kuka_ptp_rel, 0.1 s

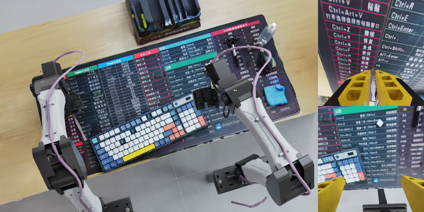R joints 10 77 62 -62 2 13, 265 -211 133, 24 0 -97, -5 -100 -2, 94. L joints 1 118 90 -67 -1 -11, 367 258 45, -8 2 -100, 20 -98 -3, 8. Camera 53 43 1223, 21 -7 -98, -28 -96 0

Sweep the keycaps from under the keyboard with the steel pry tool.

R: PTP_REL {A1 0.16, A2 0.12, A3 0.11, A4 0.01, A5 0.00, A6 0.07}
L: PTP_REL {A1 -1.75, A2 0.07, A3 -0.06, A4 0.50, A5 -0.01, A6 -9.80}
L: GRIP(0.0)
